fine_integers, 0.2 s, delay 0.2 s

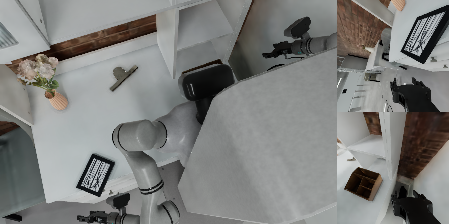R 237 -429 219, 54 20 -82, 36 -93 1, 64. L -115 529 9, 39 78 -49, 7 -56 -83, 63. Camera -211 203 1203, 32 -12 -94, -35 -94 0
23734,-42932,21899,-28559,-5342,-9067,6420,-11537,52928,861,-21132,1589,-4669,6292

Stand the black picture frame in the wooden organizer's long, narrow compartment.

23734,-42932,21899,-28559,-5342,-9068,6420,-9329,47934,1240,-19720,5140,-4765,6420
